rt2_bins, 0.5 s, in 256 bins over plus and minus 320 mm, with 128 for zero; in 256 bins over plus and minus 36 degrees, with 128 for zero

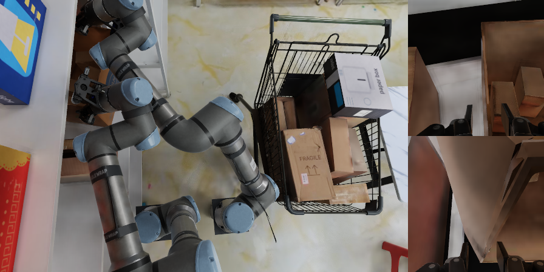R 752 380 1075, 19 80 -57, -97 23 0, 35. L 417 344 1077, 17 75 -64, 97 -23 -1, 36. Camera 74 3 1863, 26 -7 -96, -9 -99 5

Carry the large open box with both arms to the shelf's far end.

0 126 119 135 128 128 128 154 126 119 136 128 128 128 152
